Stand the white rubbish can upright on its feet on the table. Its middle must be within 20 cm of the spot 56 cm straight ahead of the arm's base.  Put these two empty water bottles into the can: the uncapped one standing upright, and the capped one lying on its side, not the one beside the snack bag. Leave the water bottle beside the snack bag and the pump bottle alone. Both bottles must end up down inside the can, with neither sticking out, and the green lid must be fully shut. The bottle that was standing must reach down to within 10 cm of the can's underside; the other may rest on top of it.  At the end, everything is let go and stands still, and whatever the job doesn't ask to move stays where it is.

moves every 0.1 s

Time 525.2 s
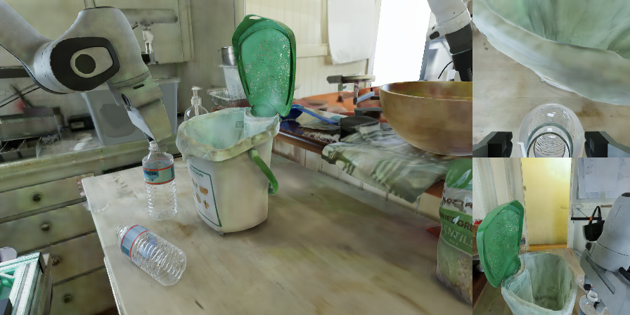C520 R453553412522597514554500416056e370447332

hold
hold
hold
R500500499500501500460
R500500499500500500460
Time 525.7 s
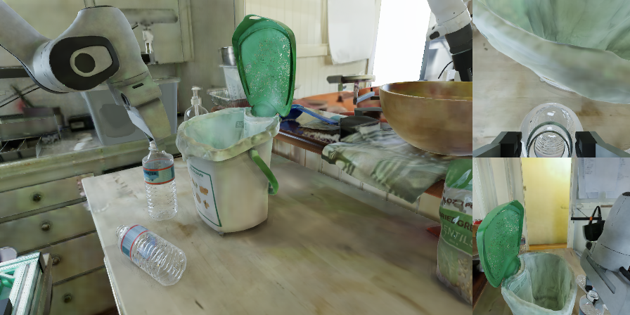C520 R453552412522597514553500415037e370447332

R500500500500500500460
R500500500500500500468
R500500500500500500469
R500500500500500500469
R497486499
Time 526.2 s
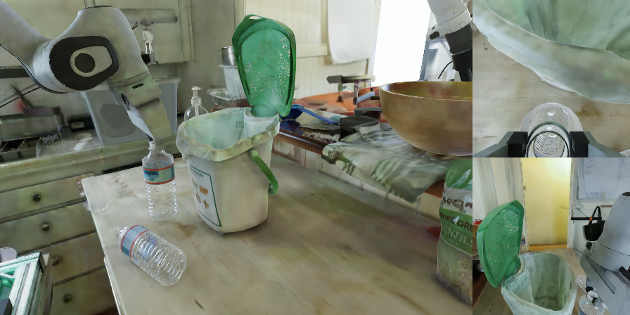C520 R453552412522597514553500415032e370447332

R494472499
R491450498
R490440497500501501490
R492434495
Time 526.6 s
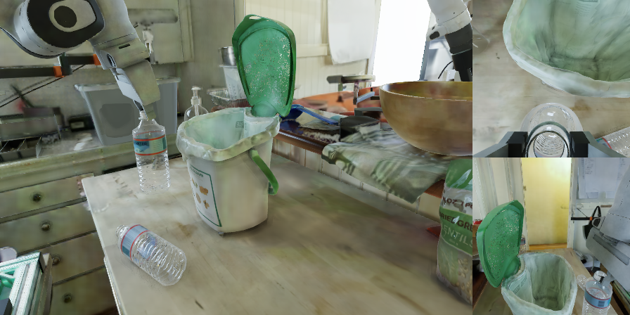C520 R450531410523596513552499415032e358451322

R492433495500501501490
R496434495500502501490
R499433495
R512437494500502501490
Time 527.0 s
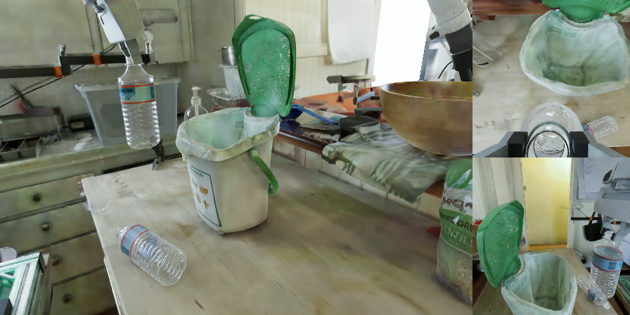C520 R449503408524596513550500413032e352454318

R524441494500503501490
R544461494499503501490
R557476497499503501490
R566500497
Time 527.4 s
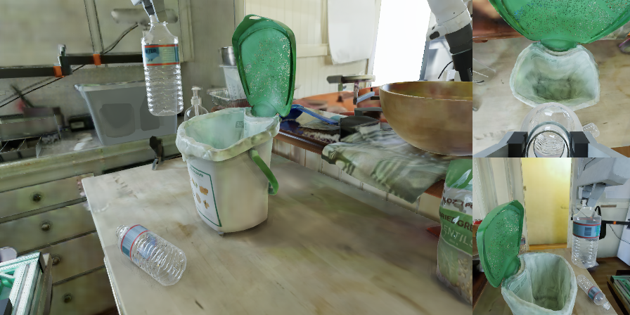C520 R467488405524597511545499411032e361450325

R565511497500502501490
R556530496
R549540496500502500490
R537550497
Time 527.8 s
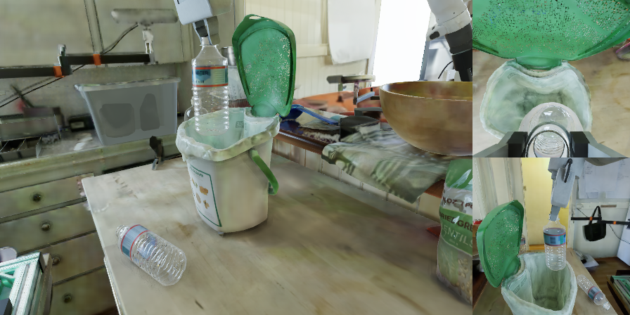C520 R490501403523597510542500409032e376447333

R529554499
R520555501
R517555502
R513553502
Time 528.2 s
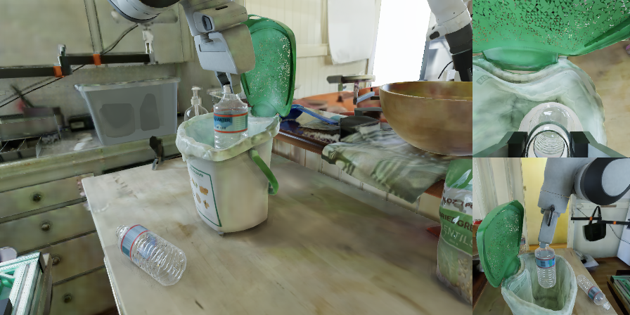C520 R498524403523597510542500409032e386447339

R511552503
R510550503
R510548502
R508538502
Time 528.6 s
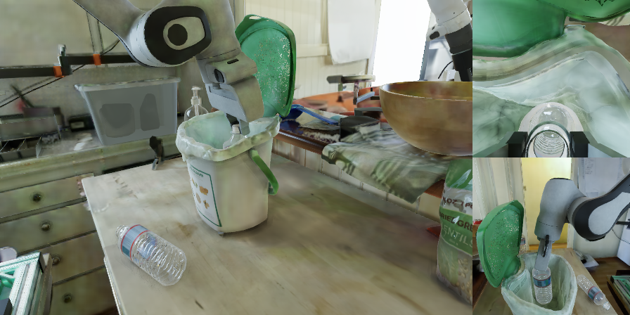C520 R501545404523597510542500409032e396449344

R506527501
R503511501
R502503500
hold
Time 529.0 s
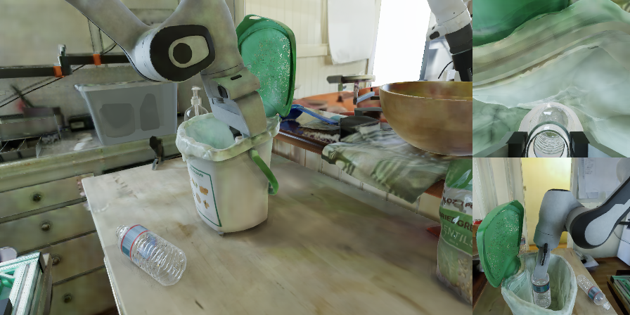C520 R502550404523597510542500409032e399450346

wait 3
R500500500500500500526
R500499500500500500526
R499485500500500500525
R499471500500499500505
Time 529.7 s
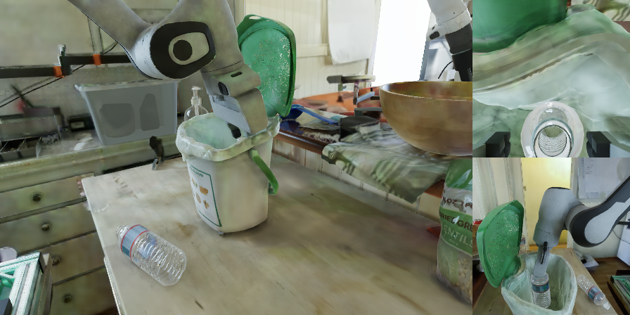C520 R502546404524597511543499410058e397449345

R485465497495491498500
R473472495491484497500
R457484492486476495500
R450487490483470495500
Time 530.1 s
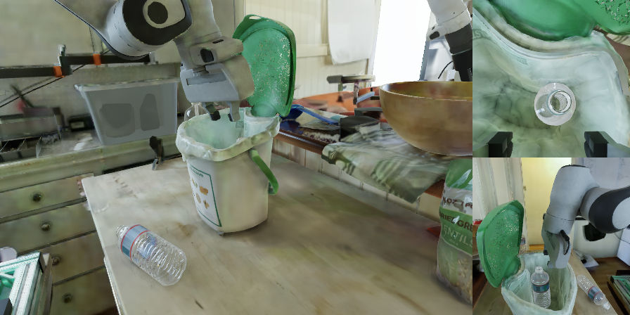C520 R490535402527596502567483428056e384447338

R445494489482468496500
R446498490481468497500
R449511493480468498500
R451519495480468499500
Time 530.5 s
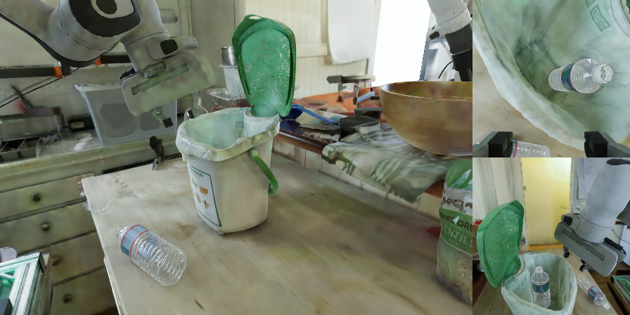C520 R468537399533594489591465476056e369448330

R454533497480470501500
R457539497481472501500
R460543496480473502500
R462543493480473503500
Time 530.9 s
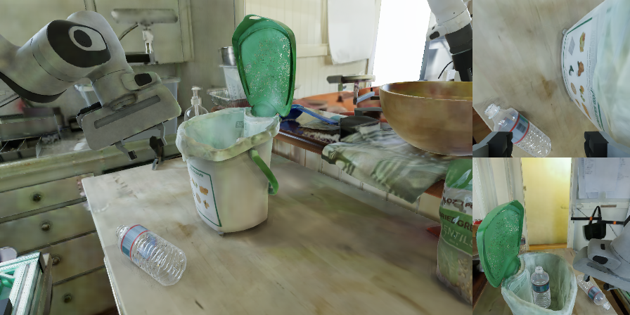C520 R450553397538589477591468527056e366448328

R465543488480473505500
R466542486480473506500
R469537485481476506500
R472534485483479505500
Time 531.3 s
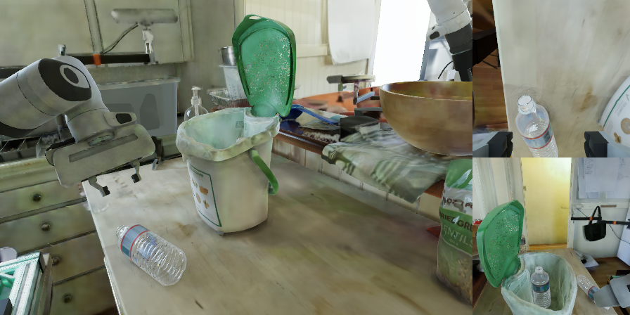C520 R436570391542584466574489566056e369447332

R480524489487485504500
R486518491491490503500
R495507497496495502500
R499502498
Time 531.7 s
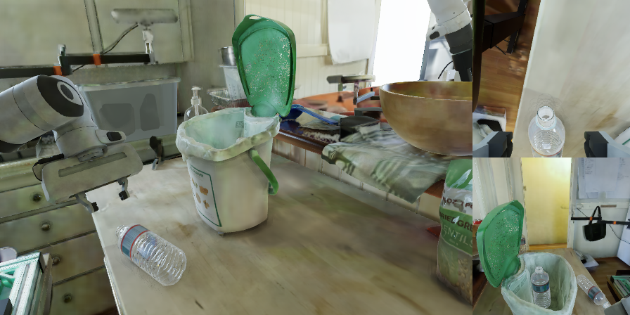C520 R431576388543582463565500576056e372447336

hold
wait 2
R504510495
R508520490
R512530486
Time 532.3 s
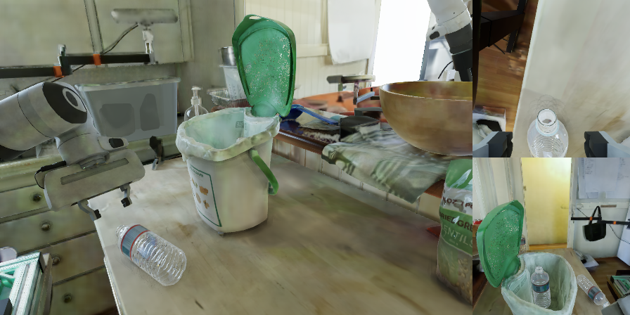C520 R433581385543582463565500576056e376447339

R514532486
R513525489
R510520492
R505509497
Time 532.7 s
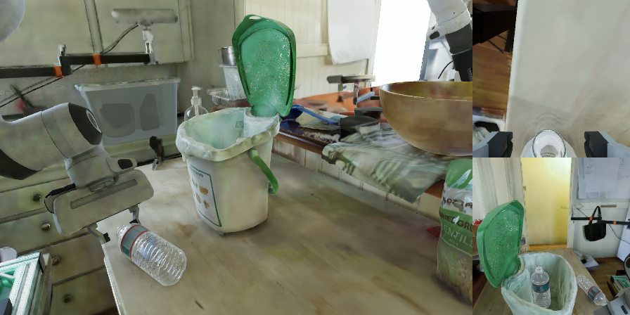C520 R438590380543582463565500576056e387448347

R501503500
hold
hold
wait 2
R499500500500500500460
